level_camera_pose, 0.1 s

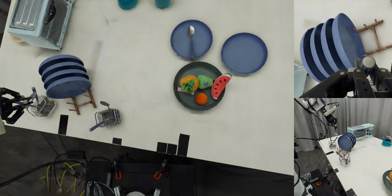R -552 599 75, 25 90 35, 3 36 -93, 15. Camera 926, -15 98 12, 99 15 0
R362650269525590535503536407015

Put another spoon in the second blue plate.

R365649268525589539505539408000
